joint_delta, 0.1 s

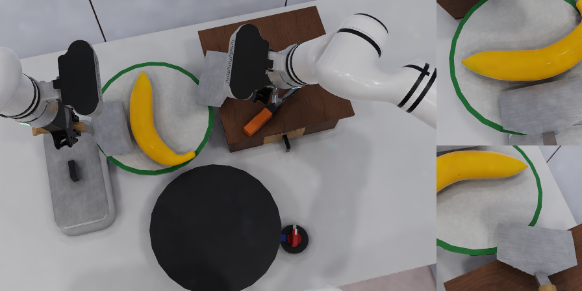R joints 57 87 -118 -73 -120 -68 153, 495 -131 181, 40 20 -89, 88 -34 32, 18. L joints -70 -86 120 41 105 79 -107, 484 177 183, 16 -12 -98, -98 10 -17, 18. Camera 109 27 1024, 32 -8 -94, -25 -97 0

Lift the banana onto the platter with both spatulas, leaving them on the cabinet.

R435496506430430530612482 L500500500500500500500482
